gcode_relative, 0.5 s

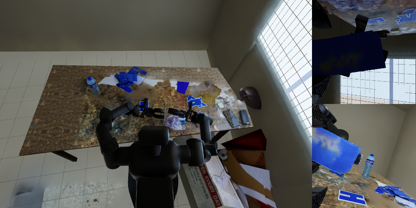R 444 -127 156, 30 95 4, 31 -6 -95, 105. L 397 -104 168, -16 -99 0, 0 0 100, 87. Camera -195 14 1384, 50 -3 -87, -3 -100 2

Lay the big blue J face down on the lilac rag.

T1 G91 G1 X3.3 Y11.4 Z9.9 A3.6 B14.0 C7.5 S105.2
T2 G91 G1 X0.0 Y0.0 Z0.0 A0.0 B0.0 C0.0 S81.0
